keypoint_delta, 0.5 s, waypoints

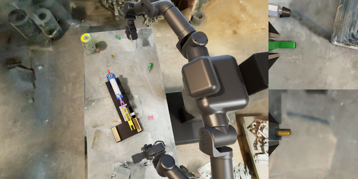R -27 1193 863, 0 100 0, -97 0 -26, 25. L 68 1165 -60, -25 96 -10, -37 0 93, 28. Camera 1220, 0 95 31, 100 0 0

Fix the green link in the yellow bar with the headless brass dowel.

R501512500476501493525501506 L501503500510500475489500527
